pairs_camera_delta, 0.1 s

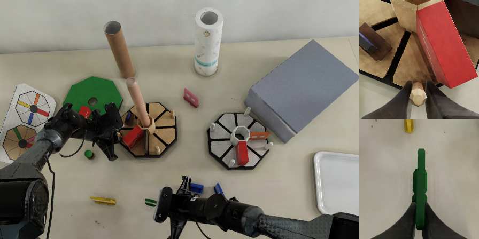R -40 241 769, -58 18 79, 23 -90 38, 6. L -191 56 859, 38 20 90, 42 83 -37, 13. Camera 865, -2 -39 -92

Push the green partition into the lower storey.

R: position x=+3 y=-9 z=-2 rotation rx=+0.8 ry=-0.6 rz=-0.3 grip=-6 | L: position x=+0 y=+0 z=+0 grip=-13
